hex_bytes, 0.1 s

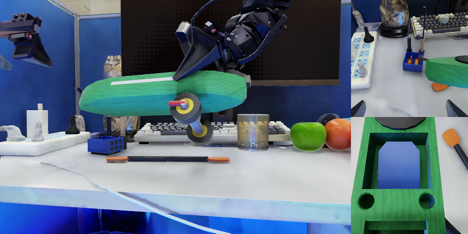R 21 -26 446, -76 64 -13, 30 53 79, 76. L -237 -69 426, 25 34 91, 97 -2 -26, 75. Camera 111, 0 4 100, 100 0 0

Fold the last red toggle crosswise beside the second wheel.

8067DE8397A77857479B3800800800800800800241
